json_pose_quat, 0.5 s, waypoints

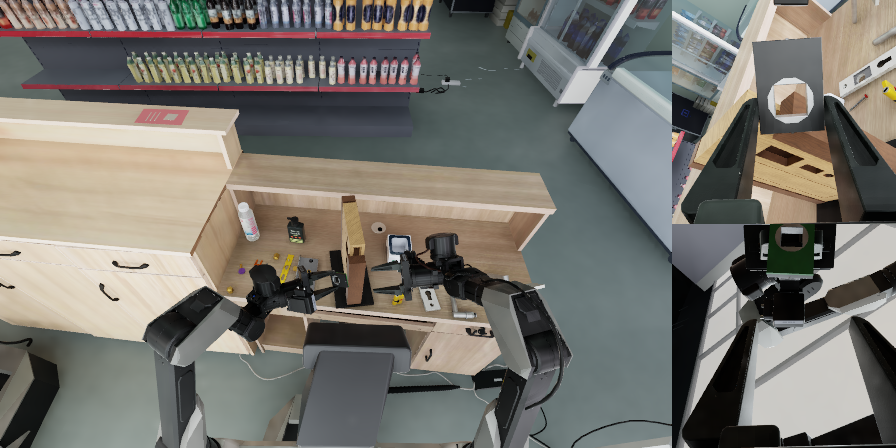R 328 -88 353, -3 99 -16, -57 -15 -81, 51. L 339 22 329, 35 -93 -5, -58 -18 -80, 36. Camera -59 5 1013, 65 1 -76, 1 -100 0
{"right": {"position": [0.328, -0.088, 0.353], "rotation": [0.615, -0.730, 0.220, 0.203], "gripper": 0.051}, "left": {"position": [0.339, 0.022, 0.329], "rotation": [0.098, 0.351, -0.634, 0.682], "gripper": 0.036}}

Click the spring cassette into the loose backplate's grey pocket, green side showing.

{"right": {"position": [0.325, -0.066, 0.348], "rotation": [0.615, -0.726, 0.220, 0.217], "gripper": 0.050}, "left": {"position": [0.330, 0.016, 0.345], "rotation": [0.104, 0.304, -0.648, 0.690], "gripper": 0.000}}
